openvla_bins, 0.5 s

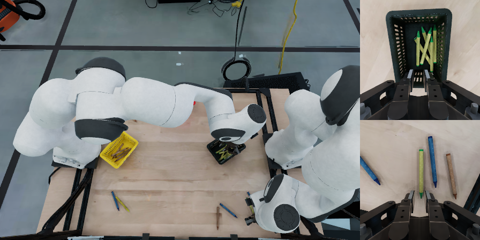R 322 407 890, 7 41 91, 95 -32 7, 18. L 199 119 954, -13 43 89, 51 80 -31, 18. Camera 1016, -1 -44 -90

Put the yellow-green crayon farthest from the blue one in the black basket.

129 130 134 124 116 133 54 131 101 143 128 134 130 84
